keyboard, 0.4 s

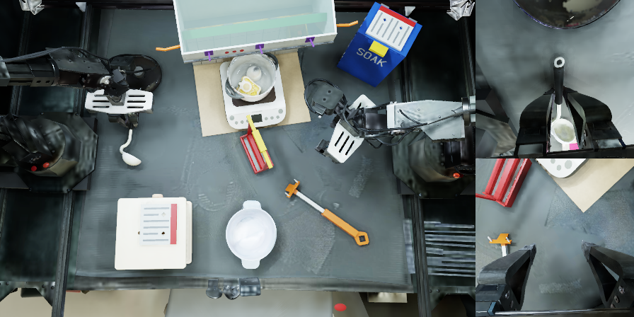R 208 778 205, -33 94 11, 56 10 82, 63. L -270 852 262, 0 99 -15, 100 0 0, 8. Camera 870, 0 98 20, 100 0 0

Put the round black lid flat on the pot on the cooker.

L> s1 z26
